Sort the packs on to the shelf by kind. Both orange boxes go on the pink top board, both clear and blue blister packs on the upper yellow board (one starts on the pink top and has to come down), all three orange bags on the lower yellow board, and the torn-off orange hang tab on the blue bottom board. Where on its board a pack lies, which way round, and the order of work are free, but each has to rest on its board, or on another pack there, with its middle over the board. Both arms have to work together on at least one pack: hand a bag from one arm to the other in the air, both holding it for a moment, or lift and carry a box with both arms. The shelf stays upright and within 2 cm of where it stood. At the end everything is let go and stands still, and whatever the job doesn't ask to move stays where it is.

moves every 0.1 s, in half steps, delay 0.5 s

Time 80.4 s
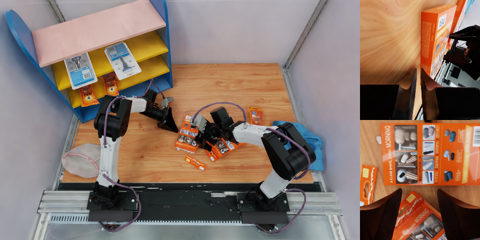C560 R518734359436574521532501595070 L492737378585551488549414483007

R463482528505500504500 L506528481497498509500
R466482525505498507500 L505528479497500509500
R467480523506498508500 L506528477497500509500
R467480523507496510500 L506528477497500509500
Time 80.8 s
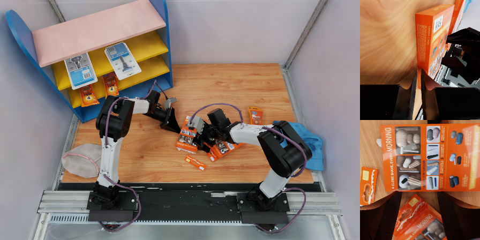C560 R517737358438576519532502595070 L495737376586549488547413483007

R467480523507496510500 L506528477497500509500
R467480523507496510500 L506528477497500509500
R467480523508496512500 L506528477497500509500
R467480523508498512500 L506528477497500509500
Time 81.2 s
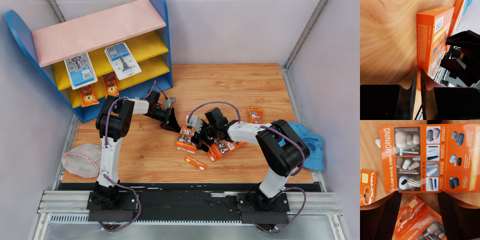C560 R516737359441578519534503594070 L495737377586549489547413484006

R465480524508496512500 L490508482496502501540
R464480525508496512500 L473488489493502493540
R464482525508496512500 L478474486490502485540
R463480523508496512500 L493480478489504488528
R500500500500500500500 L500500500500500500522
L500500500500500500513
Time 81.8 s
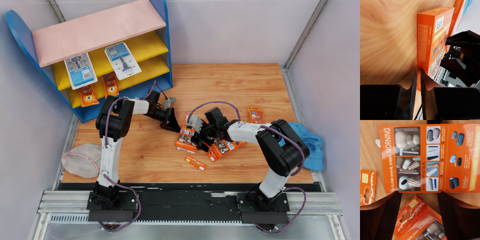C560 R516737359441579519534503594070 L495736377587548489546413485013

L498512501502498506500
L498512501502498506500
L498512501503498508500
L498512501503498508500
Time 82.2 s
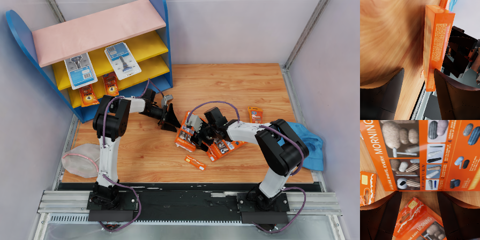C560 R515737359441578519534503594070 L493730377591538487537408488062

L498512501503498508500
L498512501501498509500
L498512501503498508500
L498512501502498506500
L498512501502498506500
L498512501502498506500
L498510501502498506500
L498510501
L498510501
L498510501
L498510501
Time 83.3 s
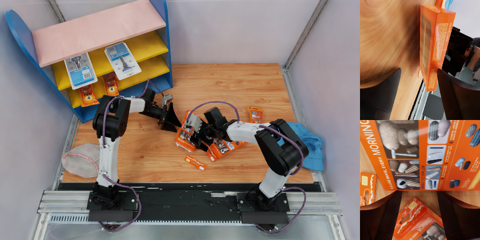C560 R515737359441578519534503594070 L493729377592537486535407488069

L507506488498502497500
L515502475493502490500
L522498473491502484500
L527496472491502480500
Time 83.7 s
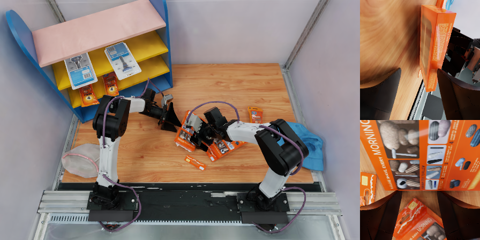C560 R515737359441578519534503594070 L493729377592538487536407489069

L530494472491504480500
L528492474491506484500
L522478475493508486500
L516466477491508487500
L513454477491508487500
L513440477491508484500
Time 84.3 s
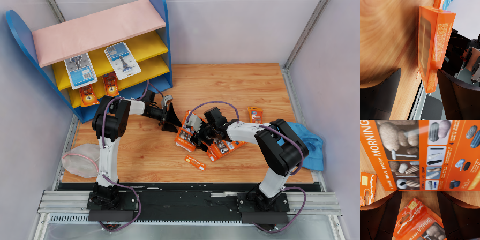C560 R515737359441578519534503594070 L494729377594533488533406491069

L515434475494508487500
L515434475497508488500
L517448476502508511500
L517464476507506532500
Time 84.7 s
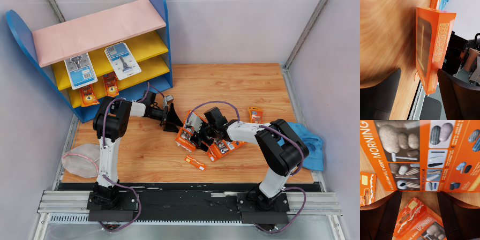C560 R515737359441578519534503594070 L496729377595531489530405492070

L519476478513506554500
L521478485522506565500
L513480491522504557500
L504486488516504548500
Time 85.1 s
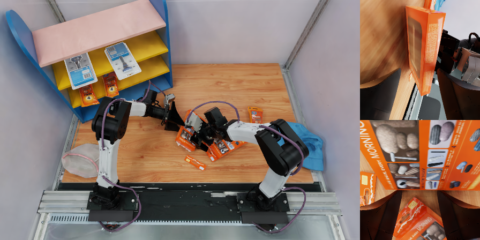C560 R515737359441578519534503594070 L498724375594531488530405491070

L494488492506502527500
L494486495500500514500
L497478499
L504472499
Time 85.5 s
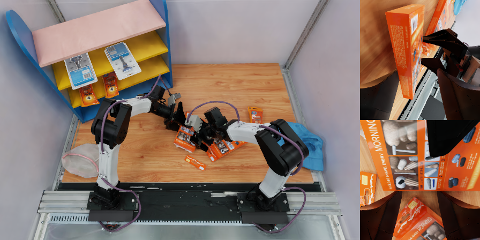C560 R515737359441578519534503594070 L502724373583555490554417484070

L507466503500502490500
L509464503501504487500
L511464502501504487500
L513466501501504487500
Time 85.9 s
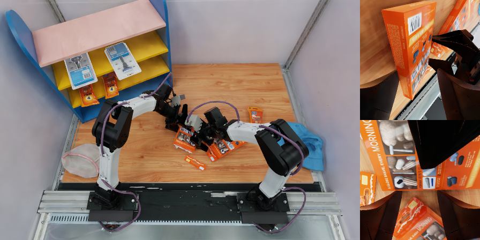C560 R515737359441578519534503594070 L501726371570571492569430480070

L511474498500504490500
L507486495500502493500
L505496497
hold
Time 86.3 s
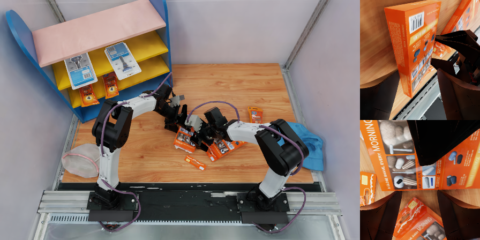C560 R515737359441578519534503594070 L501726372569572492570431480070

L502504499
L500506500
L500506500
L498506501
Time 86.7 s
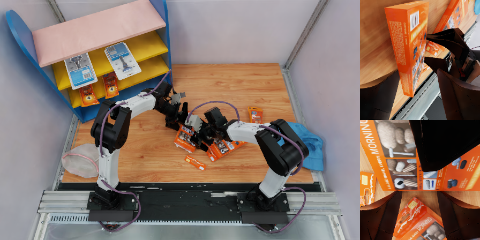C560 R515737359441578519534503594070 L502722372572569492567429478070

L498506501
L498506501
L499506498
L499506498
L499506498
L498506497
L496506498
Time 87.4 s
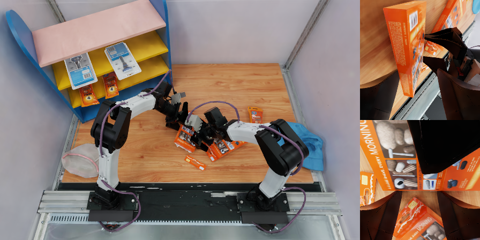C560 R515737359441578519534503594070 L502721372572569491566428478070

L496506498
L498506497
L498506497497500502460
L498506497497500502460
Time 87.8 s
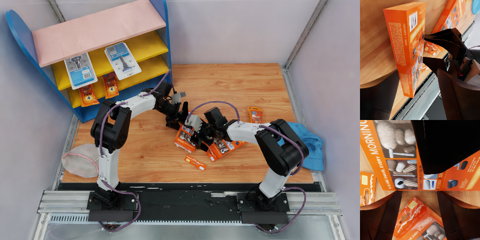C560 R515737359441578519534503594070 L503721372573568492565428478070

L496506498497500502460
L498504497498500501468
L498506497498500501472
L499504496498500501479
L499504496498500501480
L498504497498500501480
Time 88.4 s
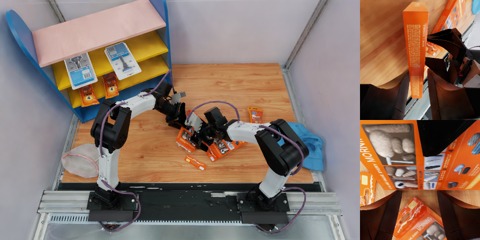C560 R515737359441578519534503594070 L503721372573568492566428478030

L499504498
L499502498
L499502496
L499502498
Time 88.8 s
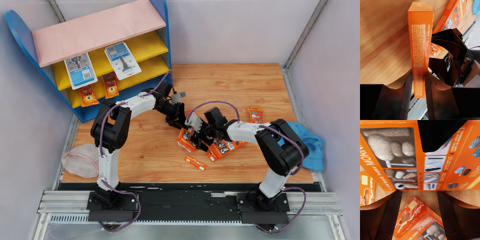C560 R515737359441578519534503594070 L502721372572569492566428478021

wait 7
R507486500502500503514 L498486494
R513474501503498505514 L498470487
R526448499506498508511 L499432474
R532424497510496510500 L498394465
R557410488507506507500 L499354470503488498490
R575410478501516502500 L499328481510476493490
R607446465497538499500 L485314517520444486490
R634482459495558496500 L471312546529418478490
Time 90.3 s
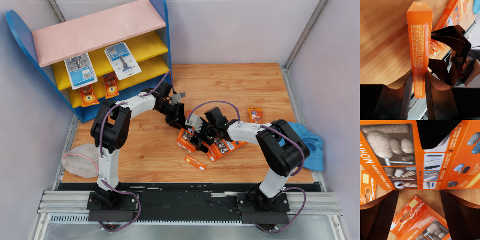C560 R516735359440578518533504594084 L502721371571569491567428480021

R653516451492572496500 L453330566532398476490
R658522455493580493500 L442342586535384473490
R652518466497580495500 L436352602537378472490
R647514470498578494500 L433356607538376471490
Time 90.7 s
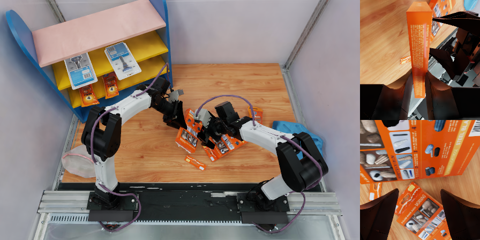C560 R523721359437574525538500593084 L501705365572569493568428485021

R616514479499562496500 L424352605541374472490
R588514483499548496500 L419344601546372471490
R552514491498528497500 L417336591547372470490
R530514494497516495500 L411332585549372469490
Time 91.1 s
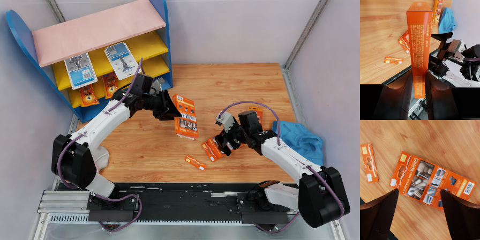C560 R544721351448575542565503576084 L493683367571563532565424505020

R516512499497510495500 L403324581549370469490
R513510501499508496500 L398304577553368468490
R513510501499508496500 L396300571555370470490
R514508503499508496500 L394316558551370472490
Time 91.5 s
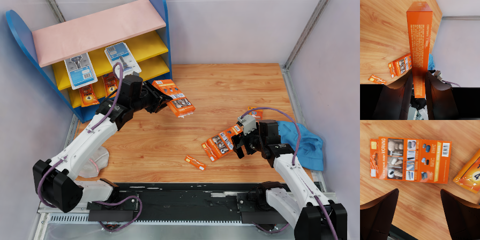C560 R561721348463574557585502553084 L484668376546552572551418527021

R511506502499506496500 L399334557545380474490
R508502504 L405342553542388476490
R505502504 L417376549535420481490
L431412540527448486490
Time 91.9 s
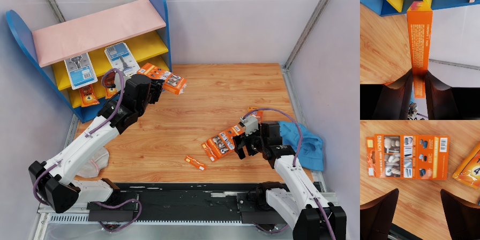C560 R562721348464574557586502551084 L476651384505537593528410534021

L441452516515468494490
L450454505514478495490
R498498504 L467452498515482494490
R498498504 L474458494515486497490
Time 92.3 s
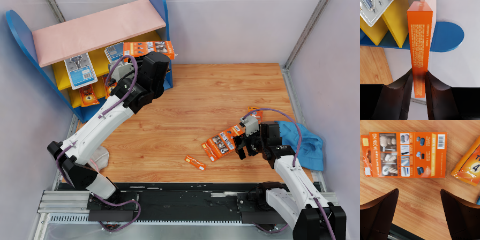C560 R563722348467575557587501549084 L470630396463523590503403526021

R498498504 L474458494515486497490
L475458495515486497490
L477458494515488497490
L481462496512490497490
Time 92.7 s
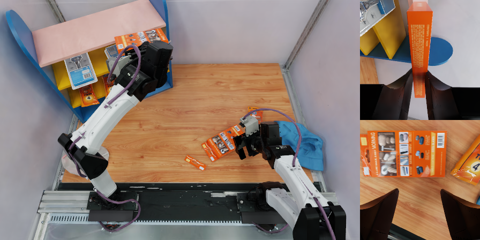C560 R563723347468576556587501549084 L466627400453521585498403523021

L486470497509494496490
L491482497
L497496499
L500504500
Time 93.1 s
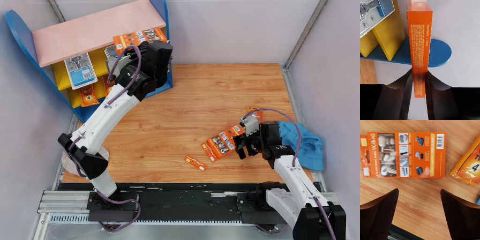C560 R563722348468575557587501549084 L464626399450520585497402521021

L503506501
L503506501
L503506501
L503506501
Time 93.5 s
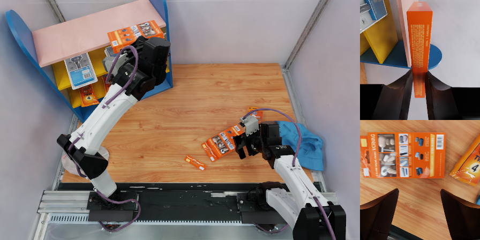C560 R563722348468575557587501549084 L462621399447516583494401515021

L503506501
L503506501
L503506501
L502506499
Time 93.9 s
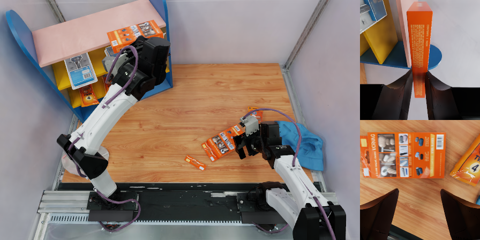C560 R563722348468575557587501549084 L462621399447516583494401515021

L502504499
L502504499
L500504500
L499504498
L499504498
R500512500 L492504513
R500522500 L484506526
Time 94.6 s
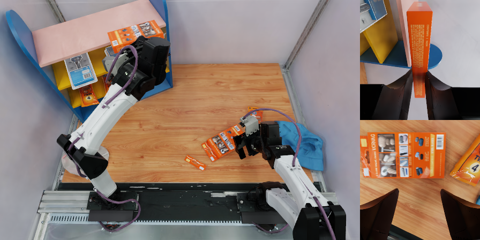C560 R563722348468575557587501549084 L463621399448516584494401515021

R500538500 L467508559
R499544503503500501500 L458508587
R499544506507500500500 L460512600
R498540511508500502500 L471522607503506501490
R493524529511500502500 L491528596506508501490
R487508545511498502500 L499524583509510499490
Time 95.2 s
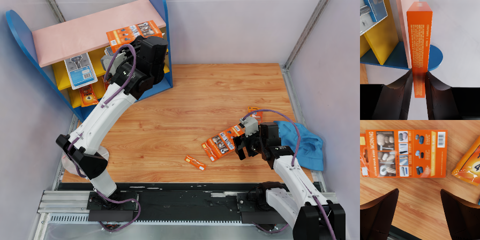C560 R563725347468576556587501549084 L460622401447517583495401516021

R485494559511484502500 L504526565512508499490
R487486562511468502500 L507534556511508502490
R485482566511454502500 L511536544511506502490
R500500500500500500500 L500500500500500500490
